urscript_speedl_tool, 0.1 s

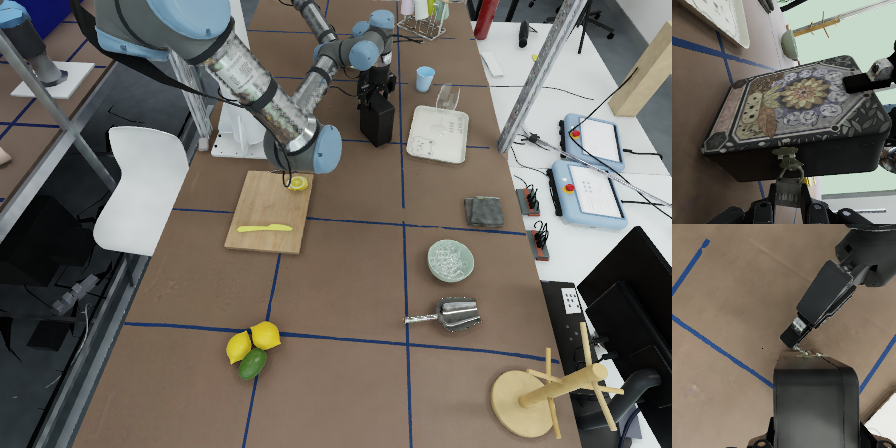R 147 860 1134, 4 100 2, 86 -5 50, 70. L 94 934 1201, -21 24 -95, -27 -94 -18, 26. Camera 1013, 0 82 57, 100 0 0

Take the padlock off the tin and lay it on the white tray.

speedl(in_tool([0.000, 0.000, 0.000, 0.00, 0.00, 0.00]), a=5) # right
rq_move(90) # right
speedl(in_tool([-0.006, 0.008, -0.002, 0.14, -0.14, -0.77]), a=5) # left
rq_move(216) # left
